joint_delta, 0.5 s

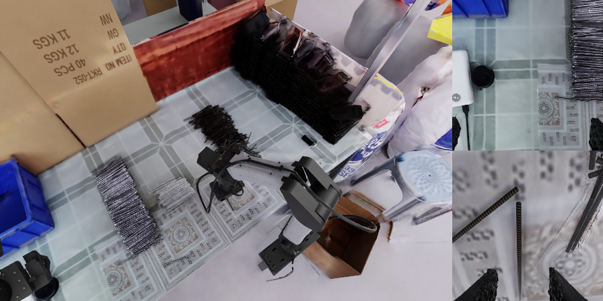R joints 17 93 57 -53 1 22, 261 -197 39, 3 -1 -100, -10 -99 1, 40. L joints 11 77 99 -83 7 11, 279 311 305, 49 -2 -87, -3 -100 1, 94. Camera 9 -16 861, 42 -30 -86, -57 -82 0

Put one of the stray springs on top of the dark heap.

R508532455563494512499
